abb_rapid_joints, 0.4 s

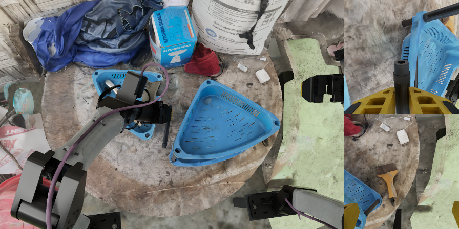R joints -13 77 96 -82 -5 -10, 277 -362 302, 46 -2 -89, -4 -100 0, 94. L joints -28 103 65 -24 37 -23, 312 29 95, 5 -71 -70, -28 -68 67, 12. Camera 65 92 832, 32 -10 -94, -12 -99 7
T_ROB_R: MoveAbsJ [-13.3,77.1,96.3,-82.1,-4.9,-10.1], vmax, fine, tool0;
T_ROB_R: g_MoveTo 94.4;
T_ROB_L: MoveAbsJ [-28.0,103.2,65.4,-23.9,37.0,-23.1], vmax, fine, tool0;
T_ROB_L: g_MoveTo 12.2;

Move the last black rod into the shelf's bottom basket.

T_ROB_L: MoveAbsJ [-28.5,101.1,65.9,-23.2,38.6,-22.7], vmax, fine, tool0;
T_ROB_L: g_MoveTo 5.5;
